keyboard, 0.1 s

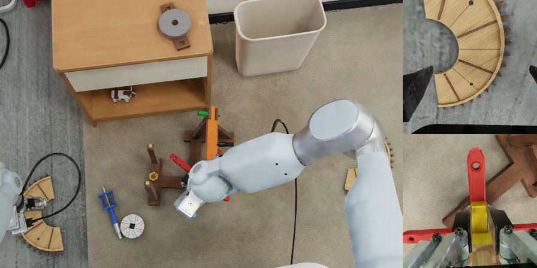R -30 1328 297, -17 97 16, -78 -23 58, 18. L -524 1356 229, -13 99 -4, -95 -14 -28, 99. Camera 1443, 0 94 34, 100 0 0

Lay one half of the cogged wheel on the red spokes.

R> d1 w1 x18 L> x1
